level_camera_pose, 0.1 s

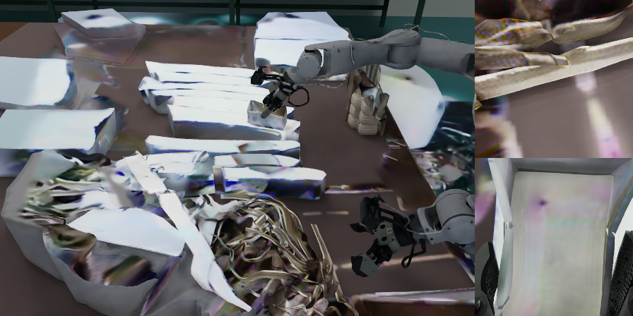R 102 732 1362, -56 81 15, 25 0 97, 71. L 270 751 712, -81 56 16, 18 -2 98, 121. Camera 864, 0 57 82, 100 0 0
R525683590444581515525500597071 L568688428419556516518498598121

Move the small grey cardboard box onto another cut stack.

R525684590443581514524500597067
